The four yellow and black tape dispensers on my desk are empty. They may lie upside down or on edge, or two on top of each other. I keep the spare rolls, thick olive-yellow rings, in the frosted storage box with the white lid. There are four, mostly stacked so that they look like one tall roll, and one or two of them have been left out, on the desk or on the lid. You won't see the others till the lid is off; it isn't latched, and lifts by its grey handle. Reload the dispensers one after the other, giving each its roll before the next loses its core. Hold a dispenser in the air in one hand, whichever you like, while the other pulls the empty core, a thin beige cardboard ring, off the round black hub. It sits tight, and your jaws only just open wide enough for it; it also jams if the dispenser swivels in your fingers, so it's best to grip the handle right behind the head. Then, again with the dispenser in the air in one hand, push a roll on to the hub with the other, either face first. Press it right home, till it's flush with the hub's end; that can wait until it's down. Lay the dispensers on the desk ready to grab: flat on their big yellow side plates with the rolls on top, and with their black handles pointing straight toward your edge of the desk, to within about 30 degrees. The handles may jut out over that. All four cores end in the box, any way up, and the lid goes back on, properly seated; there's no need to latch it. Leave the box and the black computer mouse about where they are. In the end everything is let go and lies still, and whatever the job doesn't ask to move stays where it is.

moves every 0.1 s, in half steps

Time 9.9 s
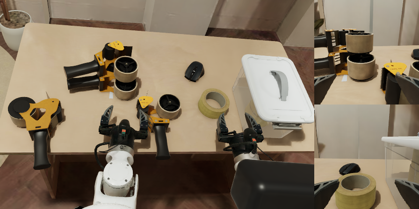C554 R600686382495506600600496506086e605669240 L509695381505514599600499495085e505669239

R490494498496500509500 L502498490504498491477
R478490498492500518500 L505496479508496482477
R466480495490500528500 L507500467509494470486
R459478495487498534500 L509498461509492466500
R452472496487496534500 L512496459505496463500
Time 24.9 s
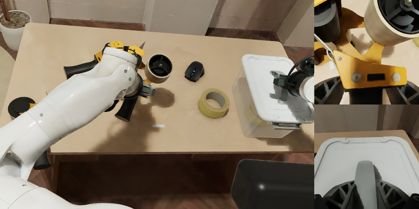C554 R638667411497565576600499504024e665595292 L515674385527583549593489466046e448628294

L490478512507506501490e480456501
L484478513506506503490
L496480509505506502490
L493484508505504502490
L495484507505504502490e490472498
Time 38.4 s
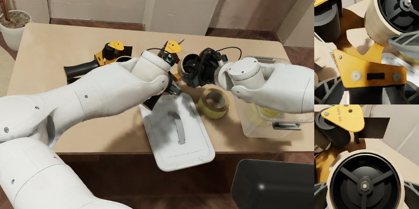C554 R558667412463562569572471564083e634590321 L538677399533576557584504446046e459619311

R500500500500500500460
R500498500
R498492496505500497490
R497484495512500493490
R494480492514500492490
R494478492513500491490
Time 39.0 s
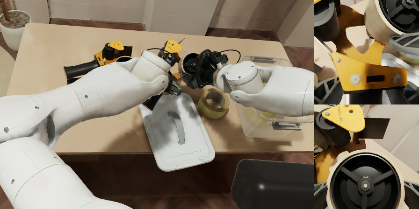C554 R558665411466558574571464561083e635589321 L539677399533575557584504446046e459619311

R493478490515498490490
R493478490515498490490
R492470481511500494490
R491460475507500496490
R491454466
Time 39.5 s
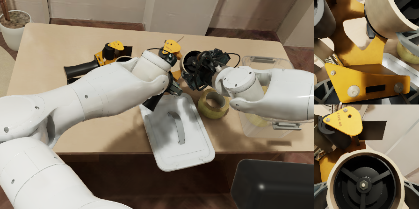C554 R557658407470553579568454556083e635585320 L539677399534575556584504445046e459619311

R491450462 L496502502
R491448462 L496502502
R492450464
R496468480
R497486495
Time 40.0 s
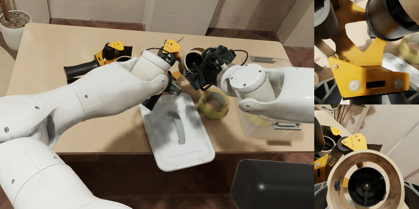C554 R556648400469553579568454557083e639580316 L538677399533576557584504446046e459619311

hold
hold
hold
hold
hold
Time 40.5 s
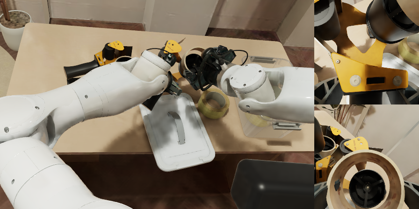C554 R556648400469553579568454557083e639580316 L538677399533576557584504446046e459619311

hold
hold
hold
hold
hold
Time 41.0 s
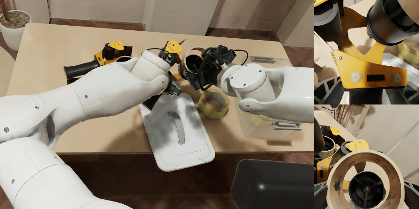C554 R556648400470553579568454557083e639580316 L538677399533576557584504446046e459619311

hold
hold
hold
R518486495496504502490
R534474491496510505490
R546470493491520509490
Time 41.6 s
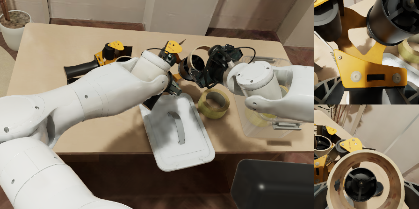C554 R561645399473555579572457554083e642579314 L538677399533576557584504446046e458619311

R553480492488528511490
R556492499486530512490 L485476497
R554510503486530512490 L469452496
R553524510486532512490 L462436500
R550536512484532513490 L466436500
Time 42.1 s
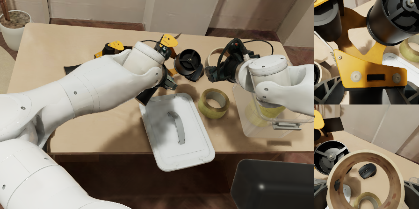C554 R575647399489563577589472536083e646580311 L532670398533576556584504446046e454615309

R544544515484534513490 L482462500e485468492
R540548515486534512490 L495482503e493474499
R533552514486532512490
R533554514484532513490
R530556514484532513490
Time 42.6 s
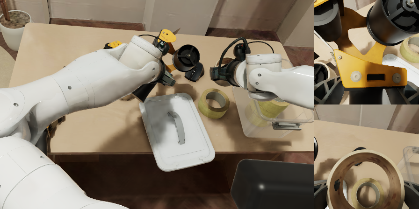C554 R585659403503573568598486510083e643586315 L531666398533576557584504446046e453611308

R528556515486532512490
R523560513486532512490
R522560511484534513490 Le499484503
R519562510484534513490 Le499482503
R517562511486534512490
